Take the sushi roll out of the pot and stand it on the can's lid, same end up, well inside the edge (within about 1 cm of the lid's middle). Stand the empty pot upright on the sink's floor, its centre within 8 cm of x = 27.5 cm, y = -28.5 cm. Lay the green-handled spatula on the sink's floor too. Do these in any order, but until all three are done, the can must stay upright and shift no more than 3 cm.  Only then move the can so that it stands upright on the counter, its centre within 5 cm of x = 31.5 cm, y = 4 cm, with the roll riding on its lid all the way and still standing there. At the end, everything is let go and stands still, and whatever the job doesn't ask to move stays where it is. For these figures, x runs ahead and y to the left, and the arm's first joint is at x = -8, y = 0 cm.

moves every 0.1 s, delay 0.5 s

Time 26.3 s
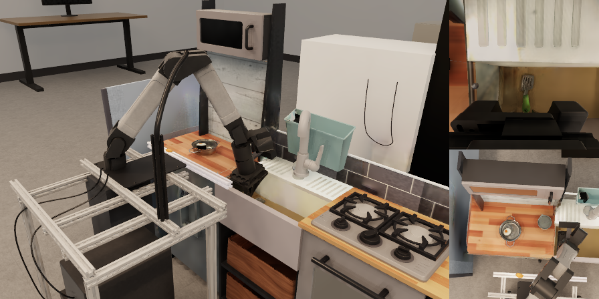C524 R517659517523596518567498426035

R450468553514492493500
R439488566515491496500
R437499570514492497500
R437500568514494497500
R439498566513495497500
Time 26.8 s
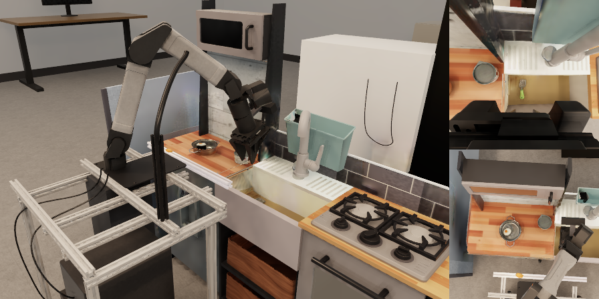C524 R517624520537589524567492427043

R439498562512497497500
R442502558511499497500
R443506555511500497500
R459523539506502500500
R475538523501504502500
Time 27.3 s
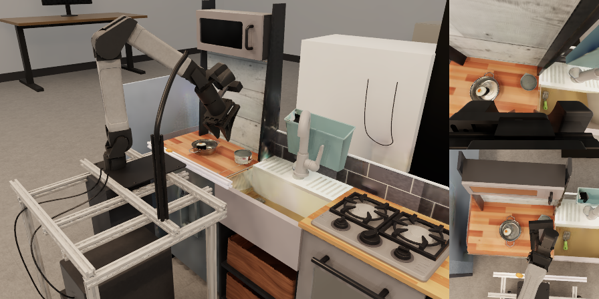C524 R495620548541579545577496436042

R488535506498505503500
R490529494495503504500
R491515494497501502500
R493508498
R492509498
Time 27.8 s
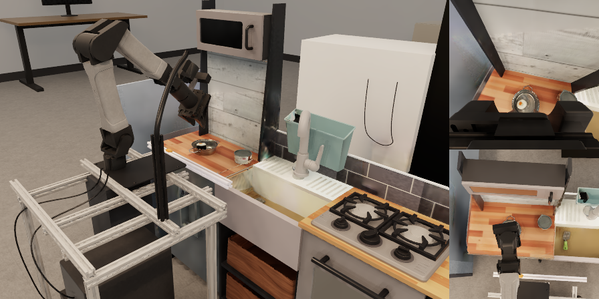C524 R478621573544567560581500441042

R492509498
R492508497
R495506498
R497503499
hold
